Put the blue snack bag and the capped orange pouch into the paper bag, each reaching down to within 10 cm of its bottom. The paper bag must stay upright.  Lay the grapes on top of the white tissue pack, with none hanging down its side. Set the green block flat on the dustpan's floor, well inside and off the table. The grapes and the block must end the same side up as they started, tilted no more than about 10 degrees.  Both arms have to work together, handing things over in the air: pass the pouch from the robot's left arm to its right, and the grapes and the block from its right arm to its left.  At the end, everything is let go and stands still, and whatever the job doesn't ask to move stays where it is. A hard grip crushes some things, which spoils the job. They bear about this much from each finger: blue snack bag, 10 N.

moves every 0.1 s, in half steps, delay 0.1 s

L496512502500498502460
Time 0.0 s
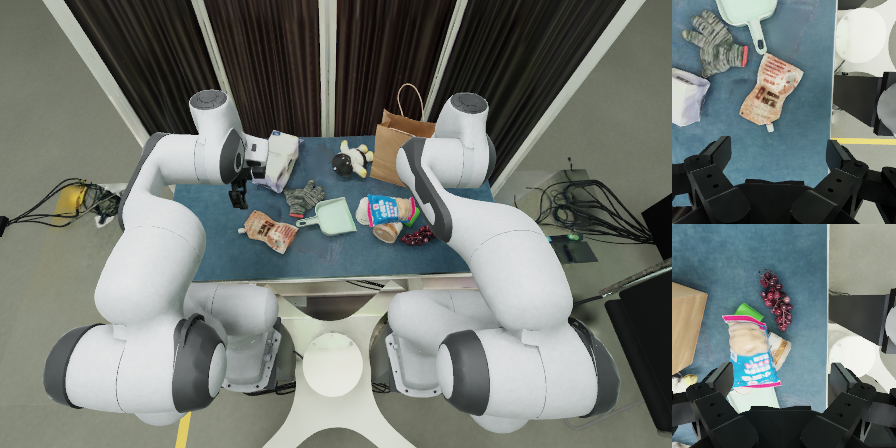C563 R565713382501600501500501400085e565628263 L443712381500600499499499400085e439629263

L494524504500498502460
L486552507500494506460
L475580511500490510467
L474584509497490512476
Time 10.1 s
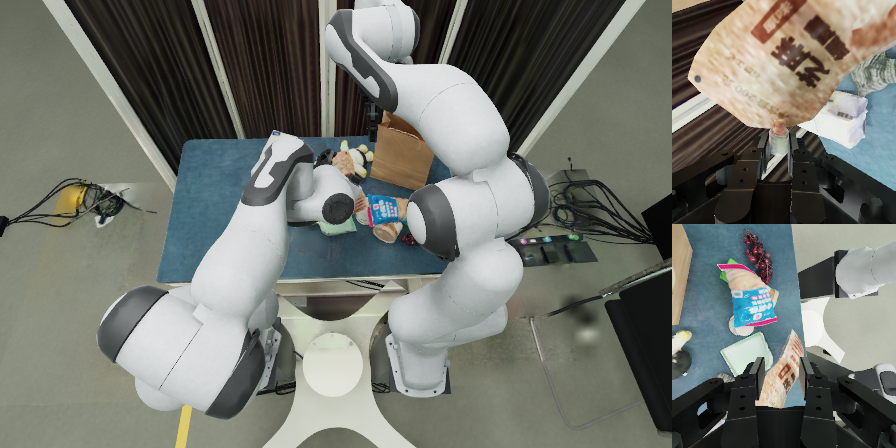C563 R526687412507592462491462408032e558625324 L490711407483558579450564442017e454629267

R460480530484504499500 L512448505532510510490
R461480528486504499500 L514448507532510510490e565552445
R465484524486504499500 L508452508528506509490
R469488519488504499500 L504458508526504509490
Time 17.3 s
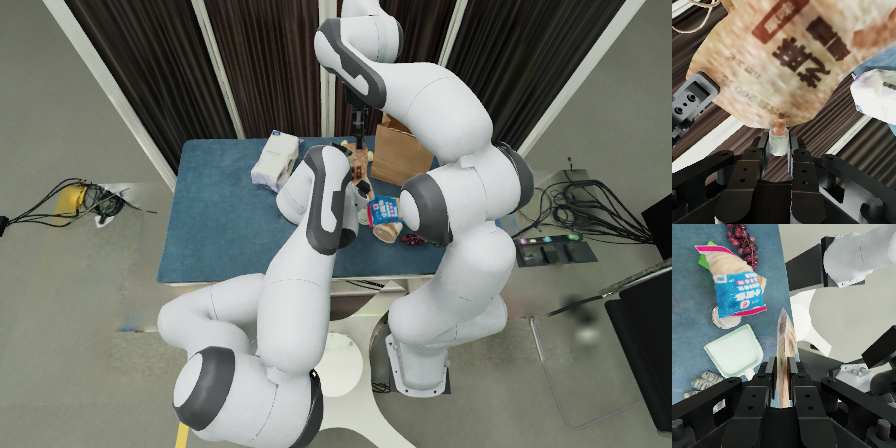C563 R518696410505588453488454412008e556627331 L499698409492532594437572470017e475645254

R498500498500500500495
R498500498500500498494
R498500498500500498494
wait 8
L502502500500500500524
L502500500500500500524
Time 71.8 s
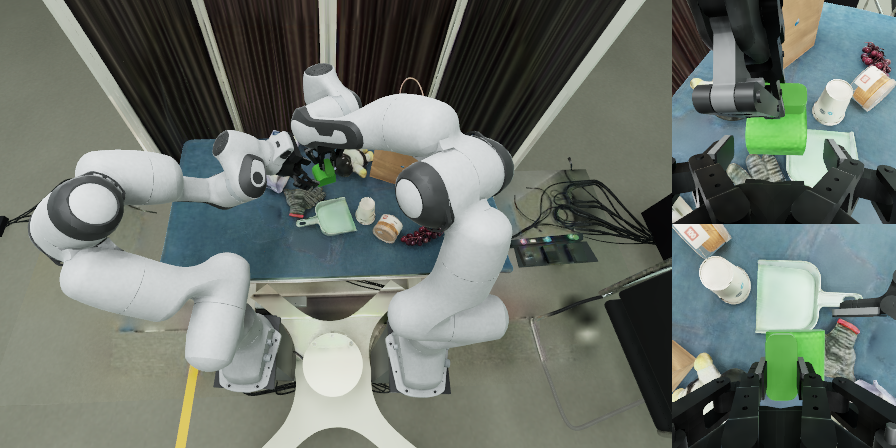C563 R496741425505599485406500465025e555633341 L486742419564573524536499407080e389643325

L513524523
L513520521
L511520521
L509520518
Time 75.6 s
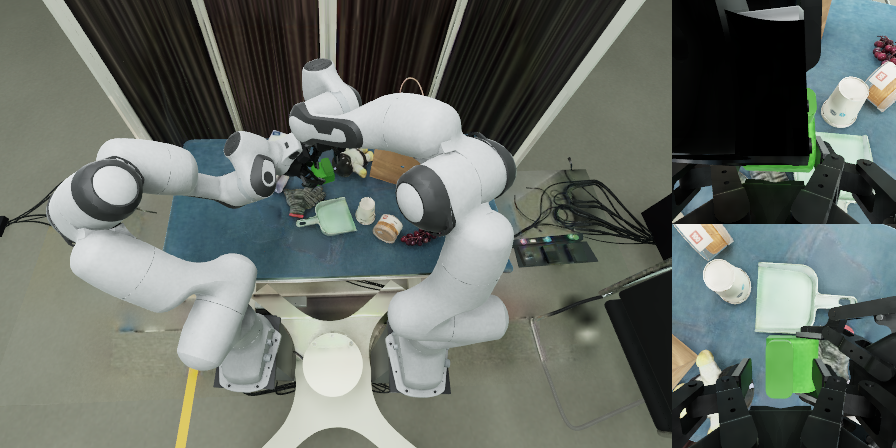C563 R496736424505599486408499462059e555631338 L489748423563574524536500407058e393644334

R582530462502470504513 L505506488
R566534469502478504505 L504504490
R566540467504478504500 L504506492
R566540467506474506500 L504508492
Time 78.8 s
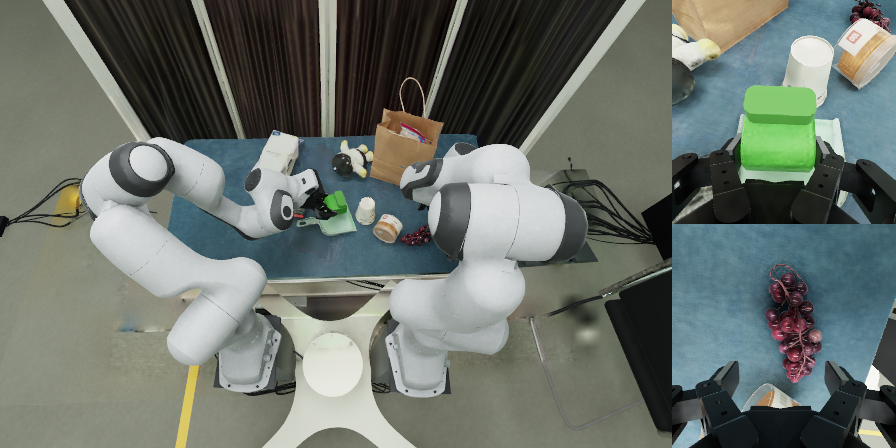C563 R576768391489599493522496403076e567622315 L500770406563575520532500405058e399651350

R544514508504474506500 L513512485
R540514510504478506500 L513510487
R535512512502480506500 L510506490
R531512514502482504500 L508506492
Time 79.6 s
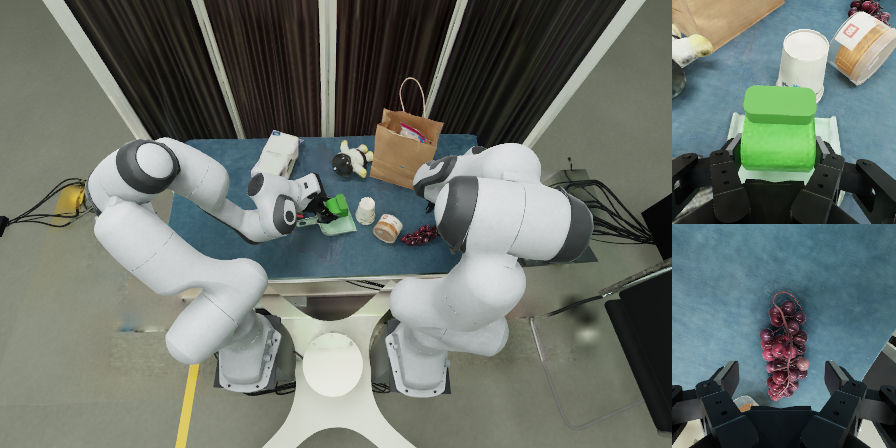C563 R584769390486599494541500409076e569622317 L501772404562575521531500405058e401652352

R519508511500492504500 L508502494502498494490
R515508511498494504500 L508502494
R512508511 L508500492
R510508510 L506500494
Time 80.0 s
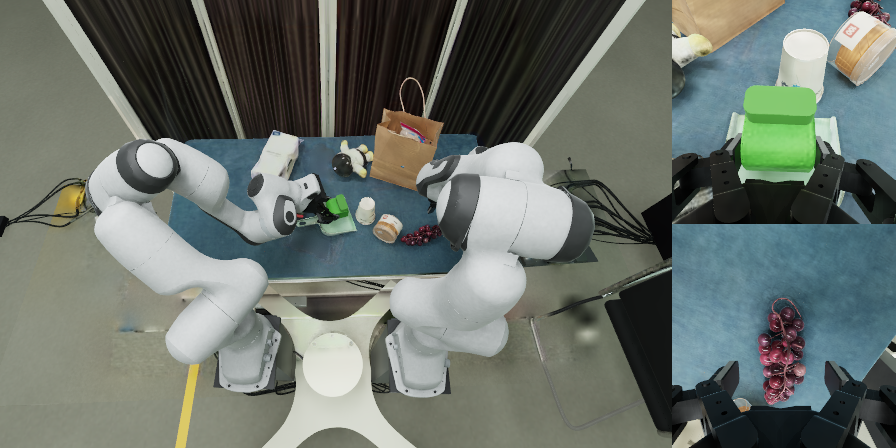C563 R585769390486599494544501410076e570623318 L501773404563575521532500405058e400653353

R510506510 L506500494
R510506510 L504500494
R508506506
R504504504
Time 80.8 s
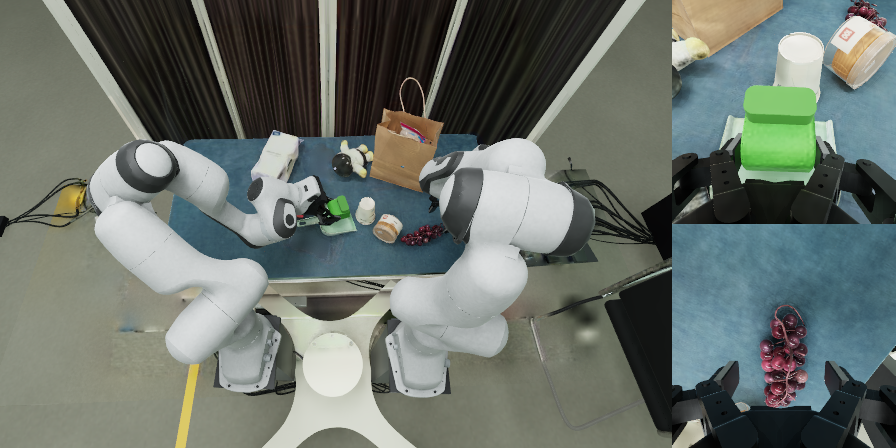C563 R587771392484598492545500411076e572624321 L502773403564573522532500405058e399655353

R498496498
R498496498
R498496498
R498496498
R498496498
R498496498
R498496498
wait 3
R498502496
R498502496
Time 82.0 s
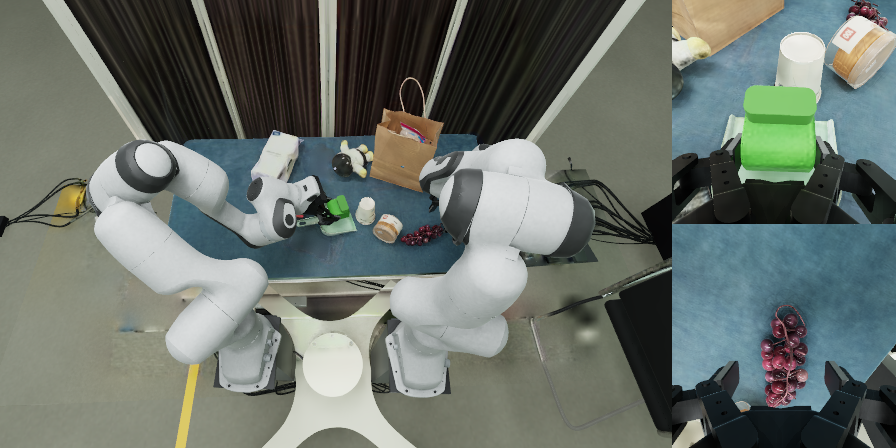C563 R587770392484598492545500411076e571623320 L502773403564573522532501405058e399655353

hold
hold
hold
hold
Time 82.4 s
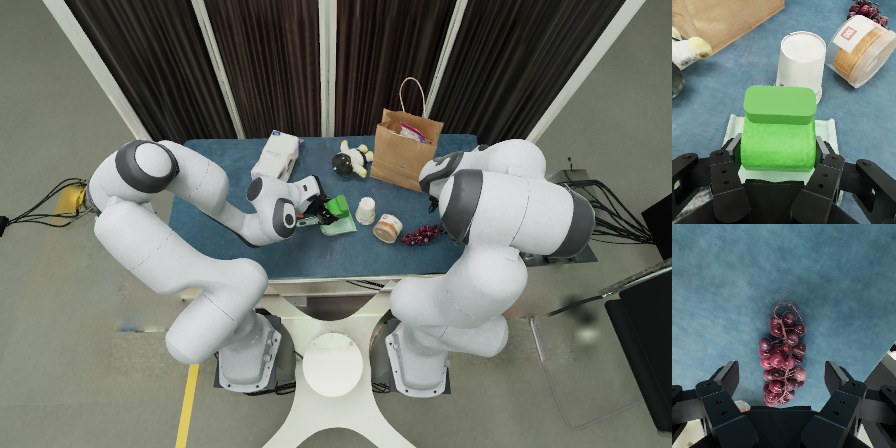C563 R587770391484598492546500411076e571623320 L502773403564573523532501405058e399655353

hold
R500508502 L502506498
R498516500 L500510498
R496540500502502498500 L498526498
R492562500 L496542498496500500490
R490580500 L496554498
R488592499500504498500 L500560500
R490584504 L506554506498502496490
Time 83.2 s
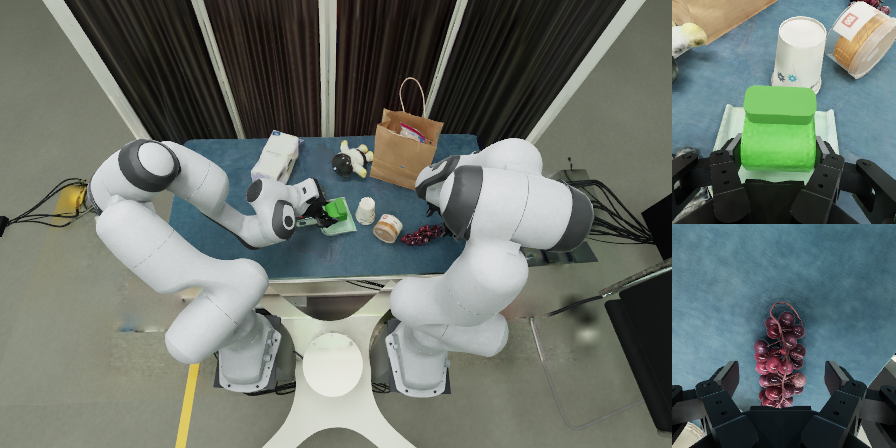C563 R586776390486599493546500411076e572625324 L500776402563575521532499405058e399656354

R492572506 L510548508
R494556510 L510540510502502494490
R495542512 L510534510
R499530516 L510528510
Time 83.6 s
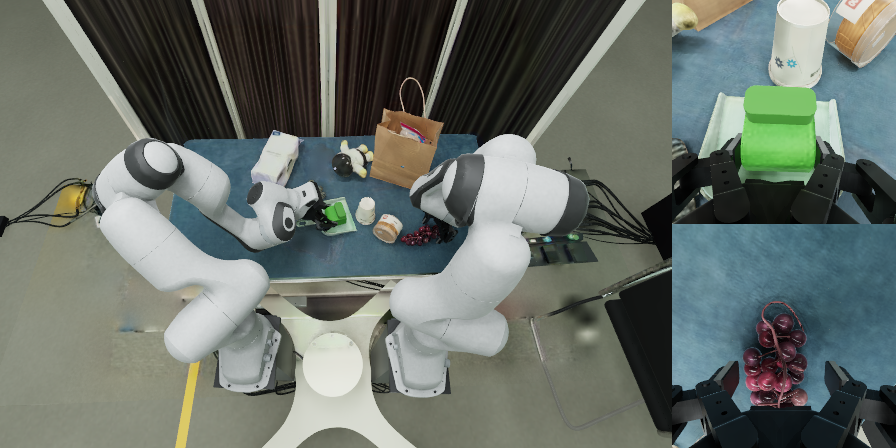C563 R584784388486599492546499411076e575628331 L500781401563575519532498405058e399660357

R499520516 L510522510
R501516518 L510518510
R501514518 L508518510
R501514518502504502460 L508516508504500498521
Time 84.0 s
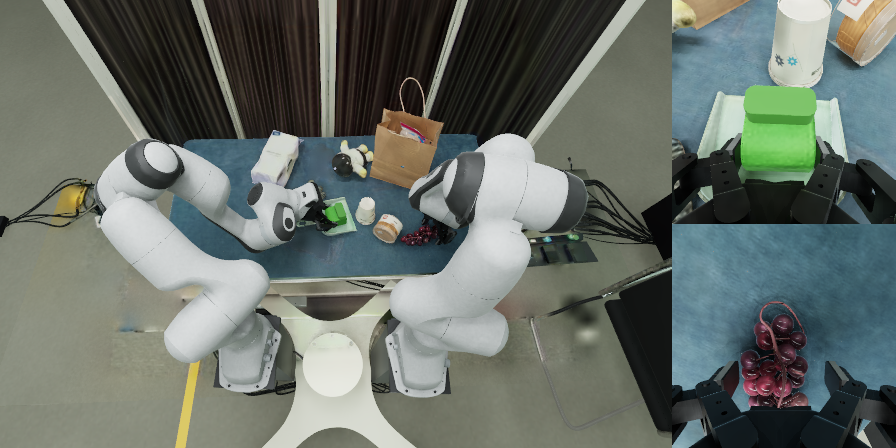C563 R584786388486599492546499411076e576628333 L500782402564574519531497405058e398662358

R499514516502504502460 L508516506502500498521
R499514514502504502460 L506512504502500498521
R502512508500502500460 L504506502500500498515
R502510504500500500460 L500502502500498500506
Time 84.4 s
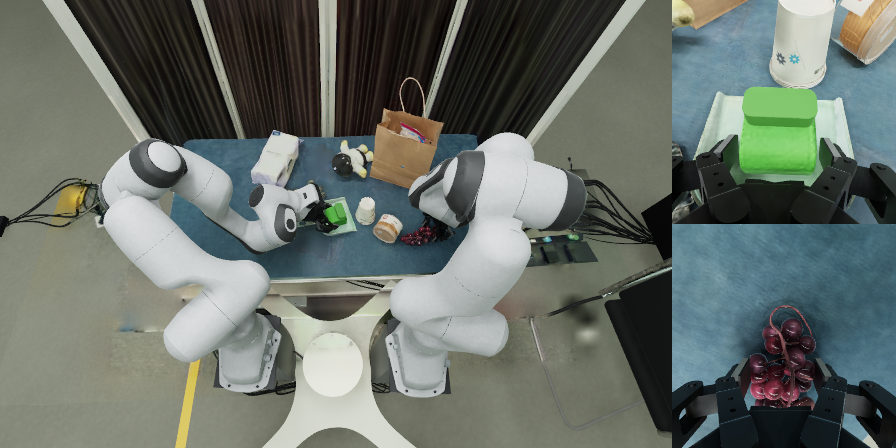C563 R584786390486599493544500410052e576629334 L501784403565574520531499405076e399664360

R502510500500500500460
R502510500500500500460 L496498500
R502510500500500500460 L496498498
R502510500 L498498498
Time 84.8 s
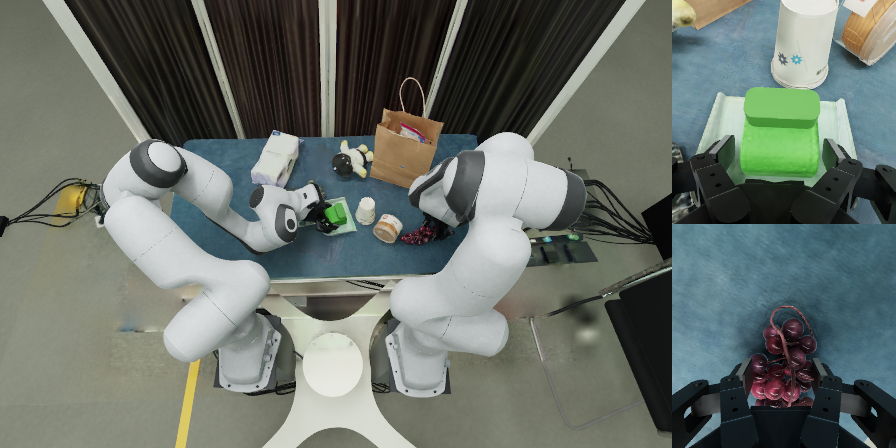C563 R584786390486599493544500410049e576629334 L502785403565573521532499405079e398665360

R502510500 L498498498
R502510500 L498498498
R502510500 L498498498
R506502494 L496494498
R509496488 L494492498
R513472481 L492482496
R519448473 L490474494
R513418471 L488462491
R506394468 L487452489
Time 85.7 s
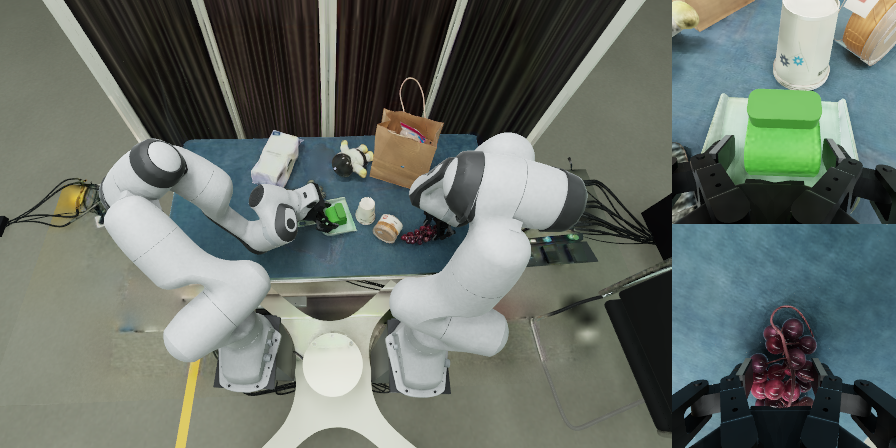C563 R585785390486599494543501410049e575628332 L501783404564573521532500405079e398664360

R499400470 L485460487
R475408475 L483462485
R451420480498502500490 L483464483494502500500
R433432483 L485464483494502500500
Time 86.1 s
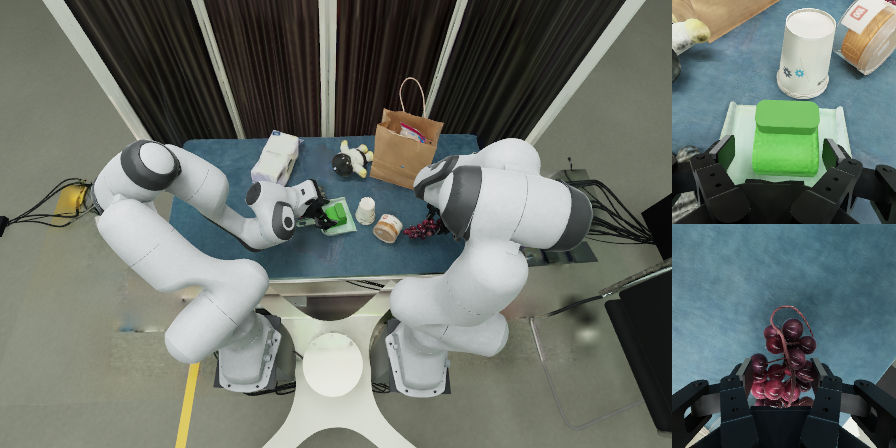C563 R584774390485599495544502410049e571624322 L500778404564573523533501405079e397660356

R416438488498506500490 L485464483494502500500
R410440492498506500490 L485464483494502500500
R410442494498508502490 L485464483
R434452489498506500490 L489470485
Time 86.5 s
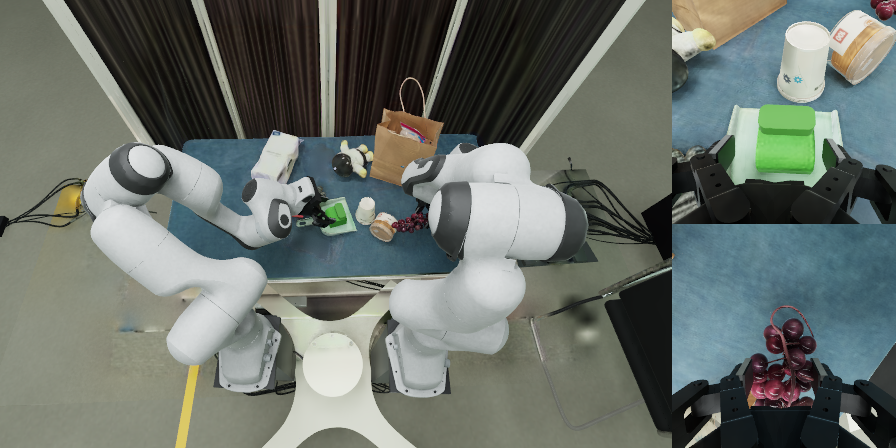C563 R572767393484599495542502409049e566622315 L499774403565573522532500405079e395657352

R436452491 L487468487
R434452495498506500490 L485464489496500504500
R424450500498506502490 L482460491
R438456499 L483468489
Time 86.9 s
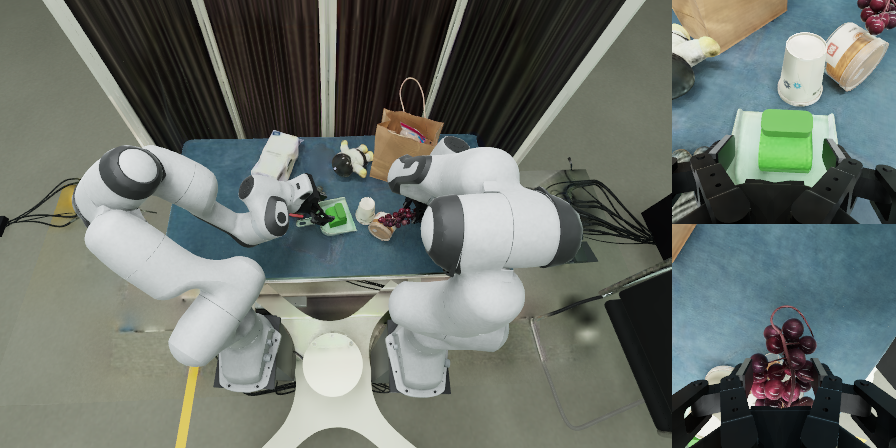C563 R561762394484599496540503409049e563621311 L498769403565572523533500406079e394654347

R436458505 L474464493494500504500
R433458511 L470458499494498506500
R425458516 L466448504494498506500
R441464511 L470458503496498506500
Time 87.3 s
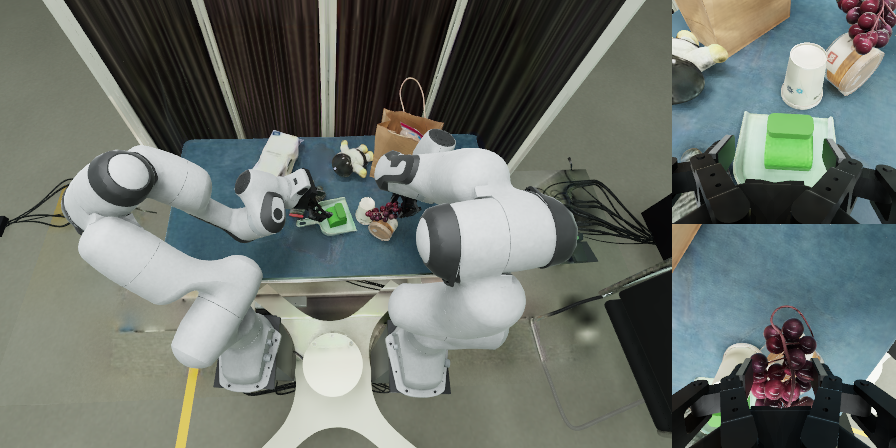C563 R551758398483599497540504408049e561621309 L495764404565573523534499406079e393649342

R439466515 L468458502496498508500
R437470519 L468456502496498508500
R429470527 L466450504496496508500
R443478519494500498490 L468460502496496506500
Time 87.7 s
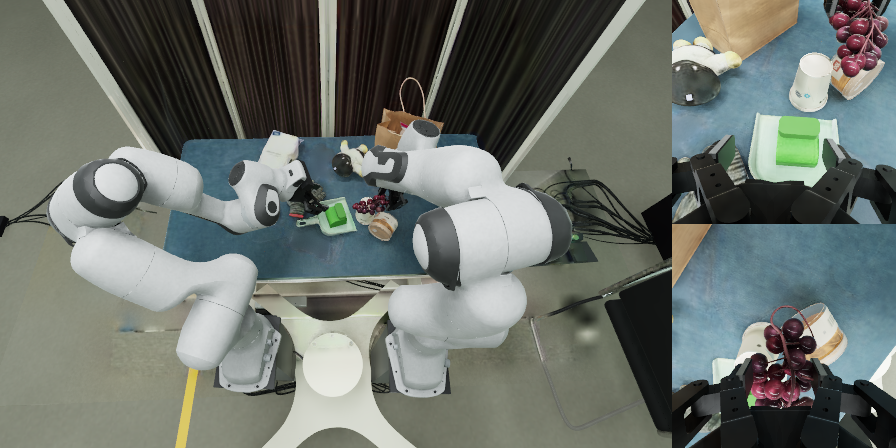C563 R540753402483598498539505408049e559621309 L492757406563574523535499406079e392645334

R441482523494498498490 L466460504496496508500
R441484529492496496490 L466458504496496508500
R434482535492496496490 L464450506496496508500
R449484530492498496490 L468460506496498508500
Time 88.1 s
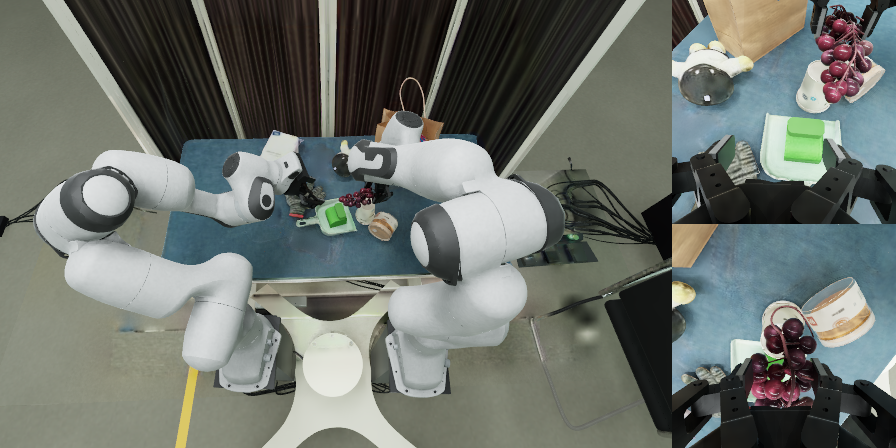C563 R529751406482598497540505409049e559622313 L489751408561575524538499407079e392641326

R446484531494498496490 L465460510496498508500
R444484533494496496490 L463458514496496508500
R436482537494496494490 L461450520496496508500
R451484530494496494490 L465458518498496508500
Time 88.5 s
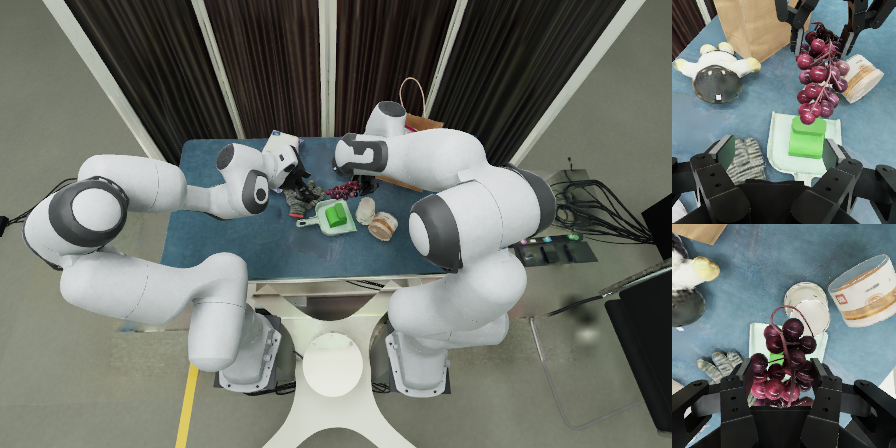C563 R519749412482598497542505409049e558623319 L485745409560576524539499408079e392639319

R446484531494498494490 L461458522498496508500e516478453
R446482535492498494490 L459458522498494510500e518478453
R438480541494496494490 L455454526496494510500
R452482534494498494490 L459462522496494510500
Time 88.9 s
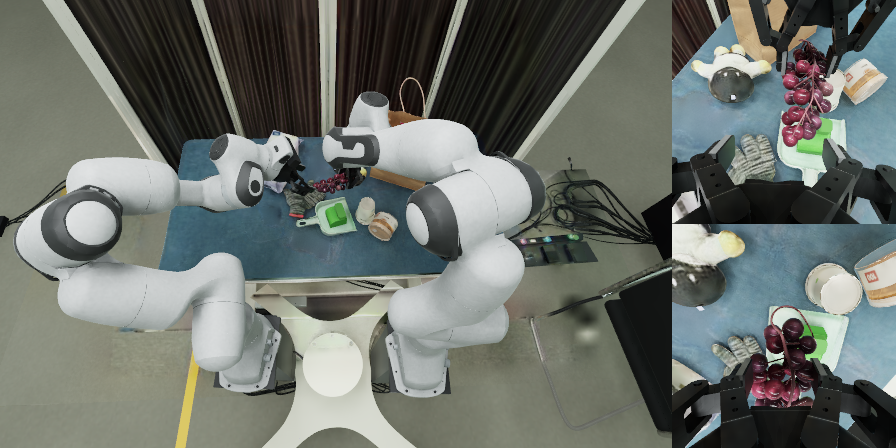C563 R508747417482598496543504410049e558625325 L481739412557578526541499409079e393637314

R448484536494498494490 L457462526496494510500
R450484538494498494490 L455462526496492510500
R448482540494496492490 L455462528496492510500
R452482536494496492490 L457464526496492510500
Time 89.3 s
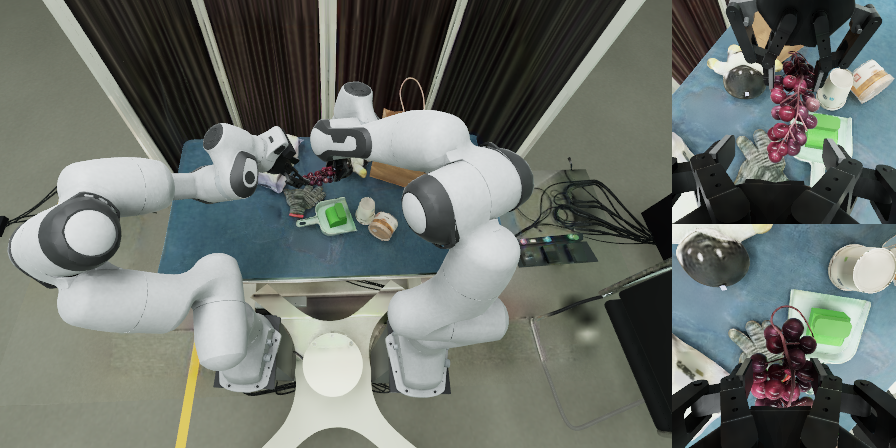C563 R498745423482598495544503410049e557628332 L477734415555580526544500410079e394635310

R460484532496498492490 L461468522496494508500
R471486527496498494490 L465474518498496508500
R481488523496498492490 L469478515498496506500
R489488517496498492490 L473482511498496506500
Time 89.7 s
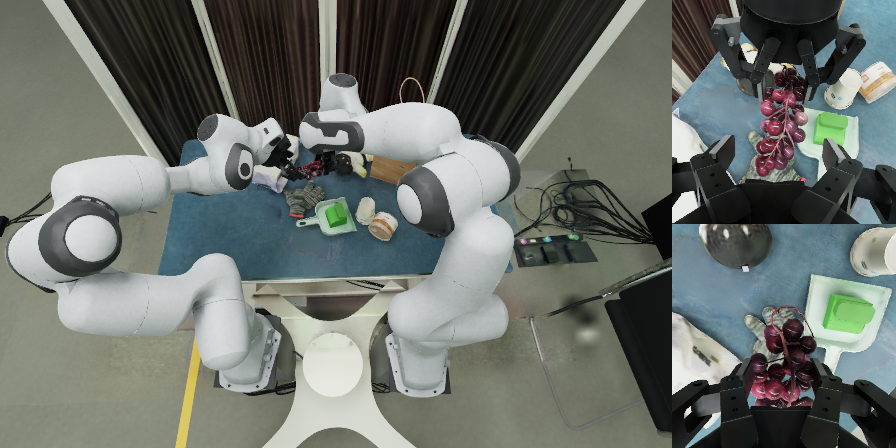C563 R490744427482598494546503411049e555631337 L473730418552581527546500411079e395634307

R495488516496500492490 L476484509498496506500
R497486512496500492490 L478484509498498506500
R500486510498500492490 L476484509498498506500
R502486510498500492490 L476484509498498506500
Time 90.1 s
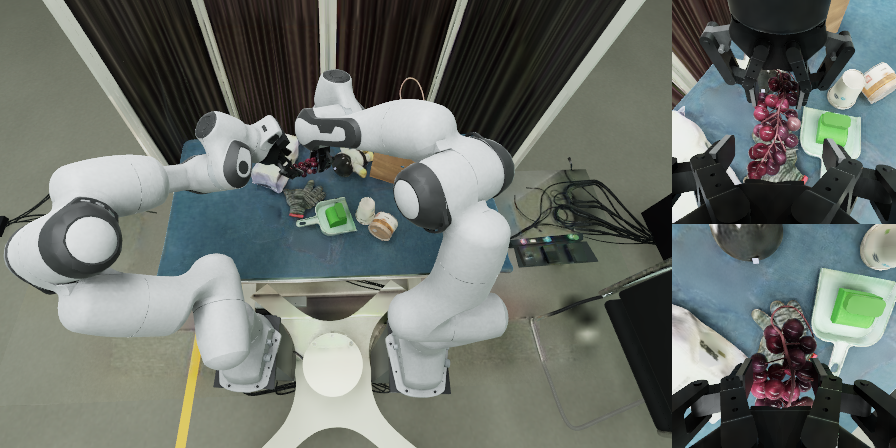C563 R486743429482598493546502411049e554632340 L472729419552581528547500412079e395634307

R502488508498498490490 L476484509498498506500
R508488506498498490490 L478486507498498506500
R512490505498500490490 L480488505498498506500
R516490503498500492490 L482490503498498506500
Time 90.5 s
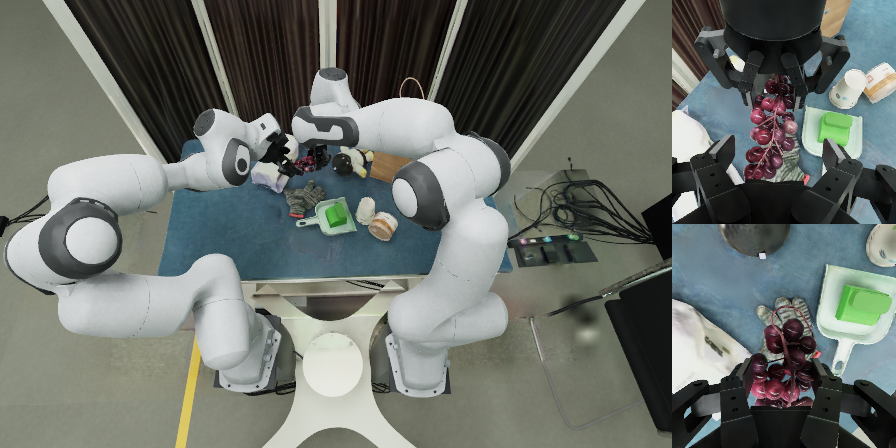C563 R484743431482598493547502412049e554633342 L471728420551581528548500412079e396633306

R518490501498500492490 L482490503498498506500
R520490499498500492490 L482490503498498506500
R520488499498500492490 L484492503
R518490501498500492490 L488494503
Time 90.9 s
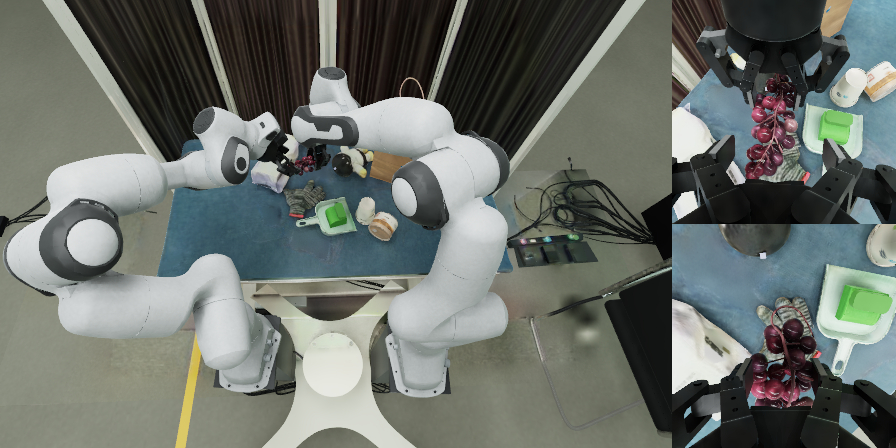C563 R484743431483598493547501412049e553634342 L470728420550582528548500412079e396633306

R514490501 L496498502
R510494500
R506496498
R502498496
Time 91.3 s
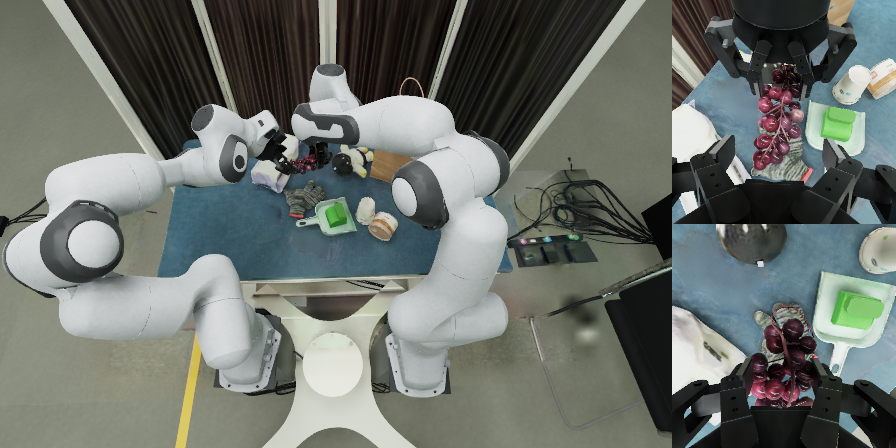C563 R486742431486599492547500412049e553634342 L468727421549583528549500413079e397633305

R502498496
R500498496
R500498496
hold
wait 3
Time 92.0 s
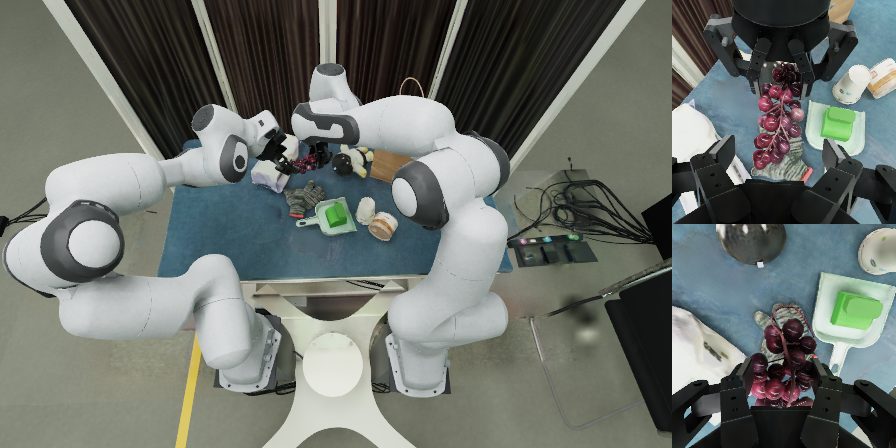C563 R486741431486599492547499412049e553634342 L469727420548583527549500413079e397633305

R502502496
R502502498
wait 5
L502506502
L506514504
L516532509502502496500
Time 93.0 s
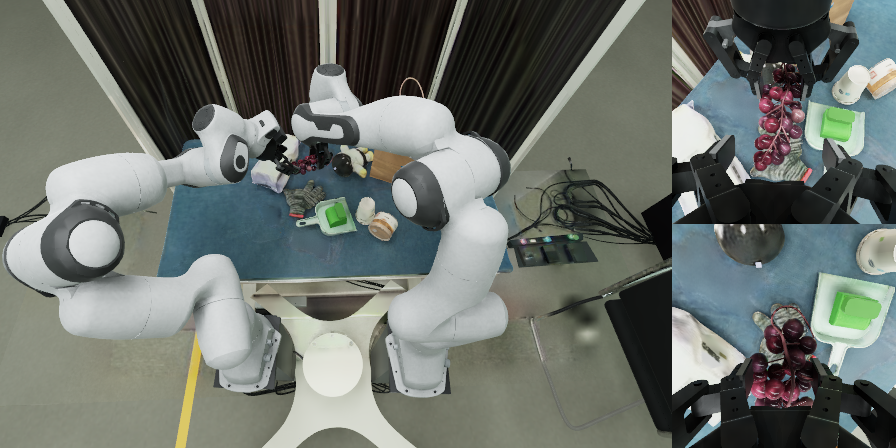C563 R486741431486599492547499412049e553633342 L469727420549583527548500413079e397633306

L521546515504502496500
L519544515506502496500
L519544515506502498500
L515540515506502498500
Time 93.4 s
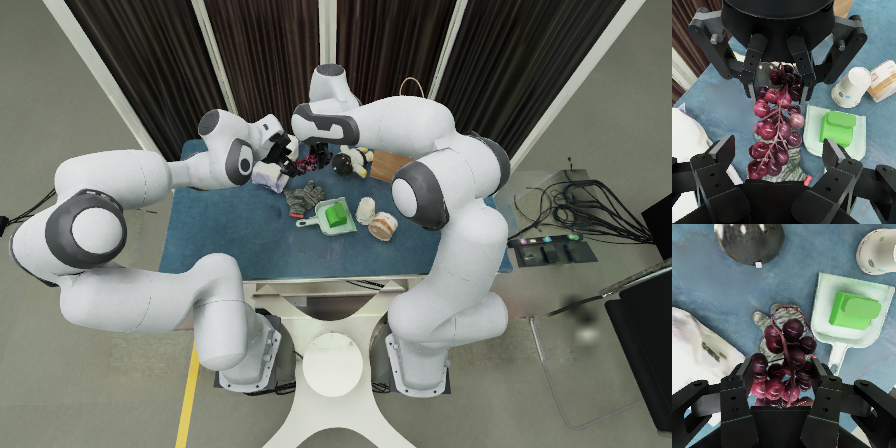C563 R486741431486599492547499412049e553633342 L472732421551582527548499412079e396634311

L511538515506502498500
L509534512506502500500
L507528512506500500500
L505524512
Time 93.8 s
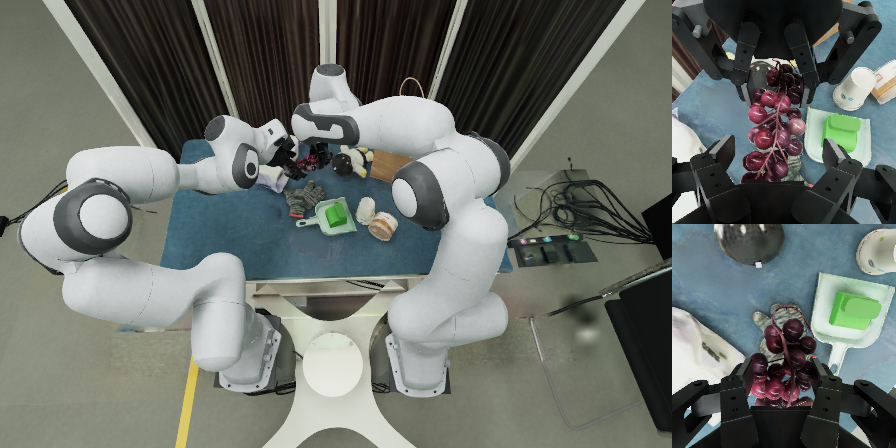C563 R486741431486599492547499412049e553633342 L475737423552581527547500412079e396635316

L503522512
L500518510
L500518510
L499518512
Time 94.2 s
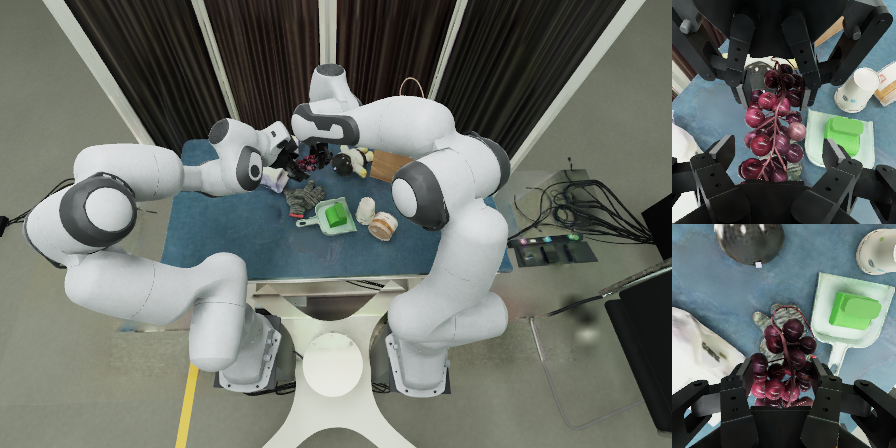C563 R486741431486599492547499412049e553633342 L477739423552580528547500412079e397635320

L497514512
L496510510
L494506510
L492504510
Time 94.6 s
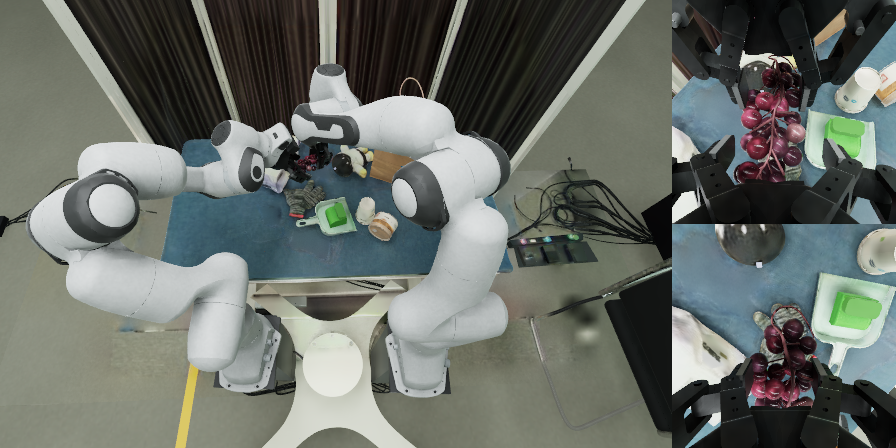C563 R486741431486599492547500412049e553633342 L477741423552580528547500412079e397635321

L492504510504500502460
L492504510504500502460
L494504508504500502460
L496502506502500502460
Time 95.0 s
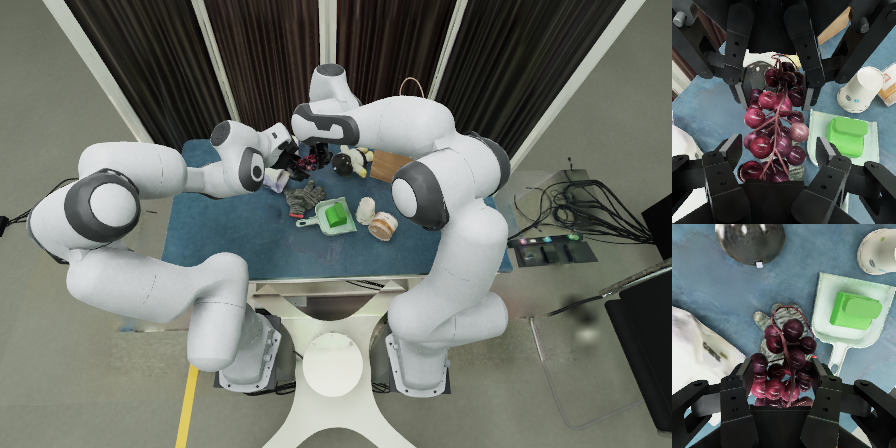C563 R486741431486599492547500412049e553633342 L477741424552580529547501412062e398635321

L500502502500500502460
L502502498500502500460
L502502498500502500460
L502502496500502500460
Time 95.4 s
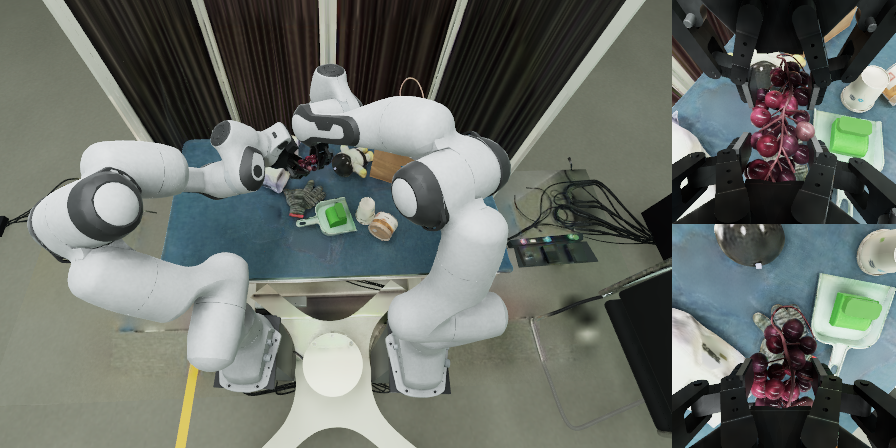C563 R486742431486599492547500412049e553633342 L476741425552580530547502412050e399635322

L502502496
L502502496
L502502496
L502502496
L502502496
L502502496
L502502496
L502502496
L502502496
L502502496
L502502496
L502502496
R498498500500500500524 L502502496
R498498500500500500524 L502502496
R498498500500500500524 L502502496
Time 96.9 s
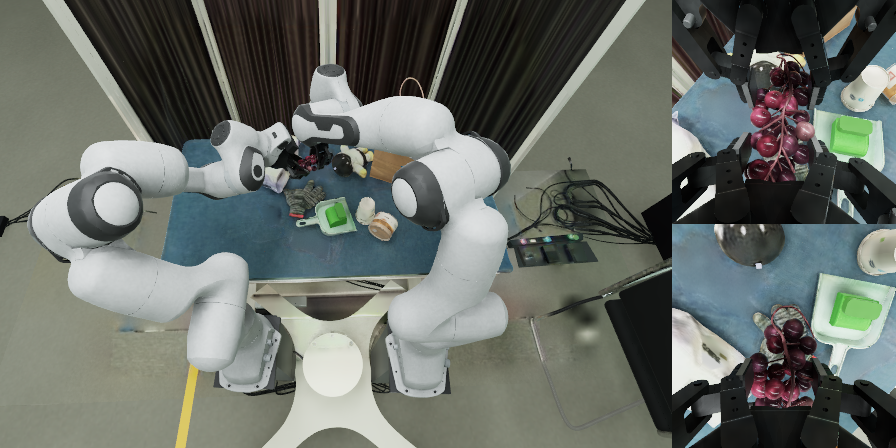C563 R486742431486599492547500412052e553633342 L476741425552580530547502412049e399635322

R500498500500500500518
R508488502500502500509
R514478505 L496496502
R522454501 L496494506
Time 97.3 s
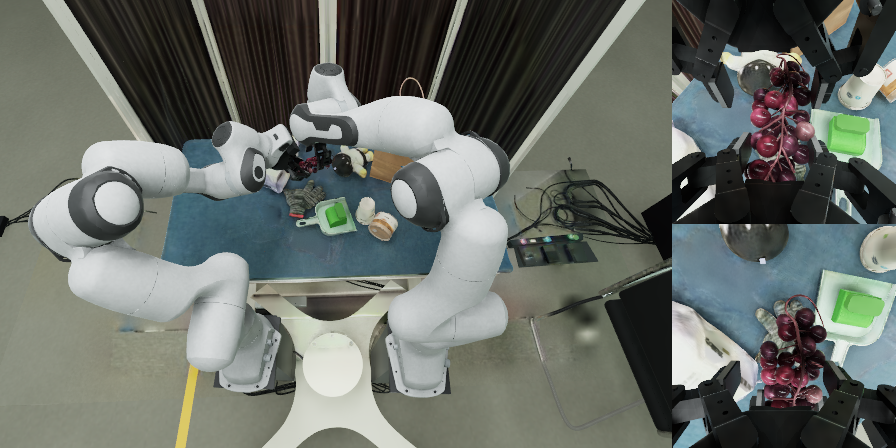C563 R485740431486599493547501412073e553633341 L477742424552581529546502411049e399635322

R532432500498506498500 L496494506
R551442484496518492507 L490496510500492500490
R565458471497528486507 L483498515500488500490
R578490454495538482505 L467504528498476500490
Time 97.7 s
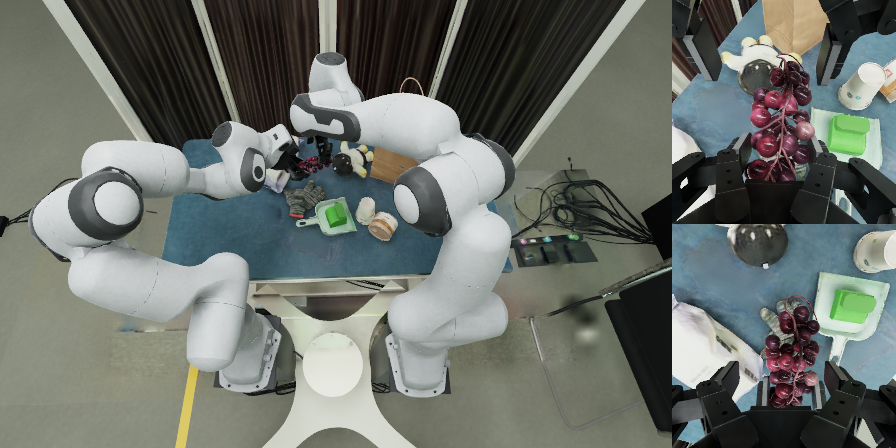C563 R486731432486599495544501410078e554631337 L477742424552581529546502411049e399635322

R589514440495544478500 L454510540498466500490
R595528431495548474500 L439516551498456502490
R602532429497550472500 L435520559498452502490
R602528429497552472500 L435522563498448504490
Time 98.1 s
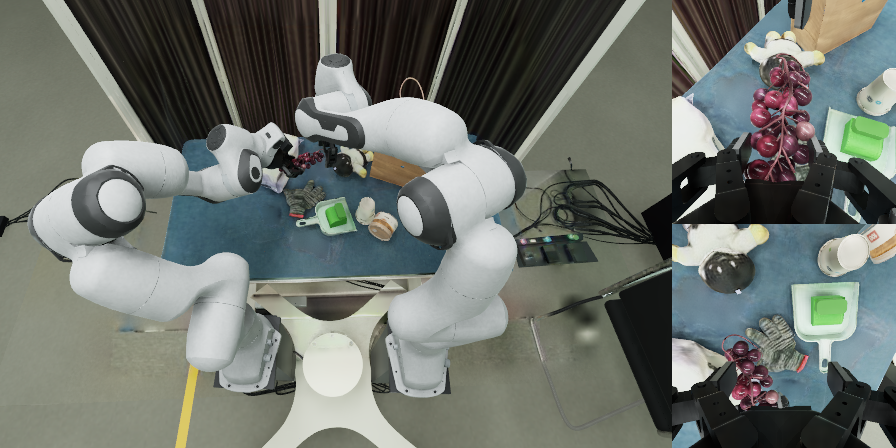C563 R495731425493600494524496403080e555627330 L470744429548580536559500419049e400634323

R601526431499552472500 L435520565498448504490
R599524433501552472500 L435518565498446506490
R599524433501552470500 L433516565498446506490
R597524431501552472500 L431514565498446506490
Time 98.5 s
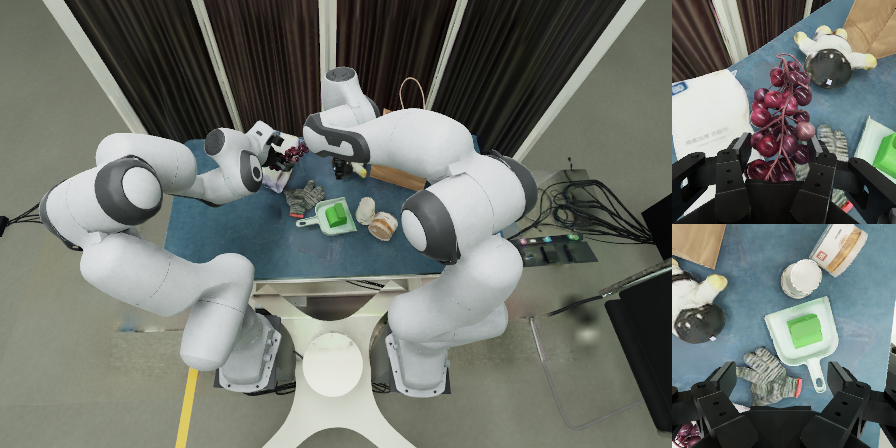C563 R506734417502600494497494400080e555624323 L460748437539581545577498436049e406633328

R597524431499550472500 L431512563498446506490
R600522429499550472500 L437508559498450504490
R599522431499550472500 L445504553498456504490
R599530433499548472500 L464496536500468502490
